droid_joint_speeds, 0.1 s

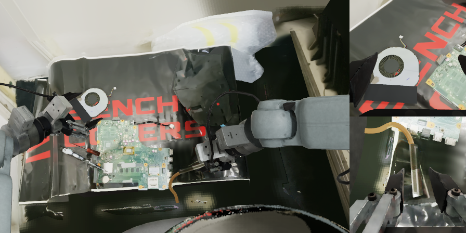R joints 15 47 -95 100 38 -13 -22, 311 -48 48, -8 50 -86, 99 17 1, 30. L joints 58 -60 -28 -78 -2 8 57, 493 222 71, 48 -65 -59, -81 -59 -1, 92. Camera 123 30 1068, 30 -3 -95, -9 -100 0

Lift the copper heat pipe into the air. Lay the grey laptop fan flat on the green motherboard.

[0.02, 0.03, -0.02, -0.04, -0.01, 0.01, -0.08, 0.68, -0.27, -0.01, 0.15, 0.33, 0.09, -0.14, 0.07, 0.00]
